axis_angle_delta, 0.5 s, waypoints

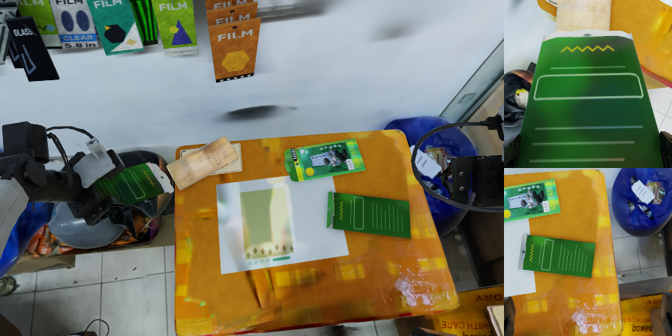R 267 -351 317, 45 0 -89, 1 -100 1, 98. L 326 297 131, 28 -42 -86, -81 -58 1, 88. Camera 47 5 843, 41 0 -91, -1 -100 0

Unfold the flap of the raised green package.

right position: 0.0 0.0 0.0; gripper: 9.8
left position: -1.3 0.9 0.1; rotation: -0.65 -0.68 -0.33 3.5; gripper: 8.3
